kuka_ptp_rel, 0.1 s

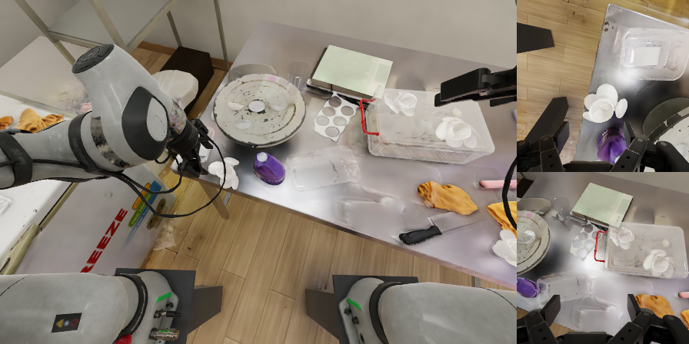R joints -5 -64 -5 -160 -1 123 -9, 344 -355 382, 47 1 -88, 0 -100 0, 90. L joints 3 -22 -26 -162 -38 145 -75, 355 148 139, 7 -23 -97, 99 -8 9, 75. Camera 52 -16 688, 44 3 -90, 3 -100 -2

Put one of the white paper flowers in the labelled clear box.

L: PTP_REL {A1 -0.05, A2 1.70, A3 -0.45, A4 0.48, A5 -0.29, A6 0.89, A7 -1.16}
L: GRIP(75.7)
